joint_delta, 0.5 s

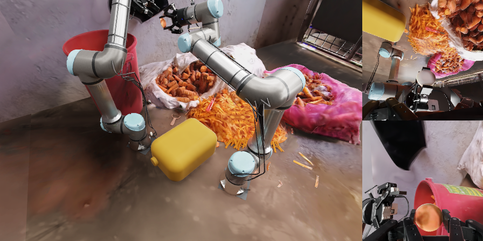R joints -25 -94 -75 -32 109 -102, 335 278 669, 9 94 -34, 6 -34 -94, 52. L joints 106 -95 49 -36 -148 101, 328 317 712, 15 -84 -53, 98 17 0, 87. Camera -554 -269 980, 63 32 -71, 45 -89 0

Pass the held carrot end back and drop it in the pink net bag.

R492495504497498492460 L503503492508501505501
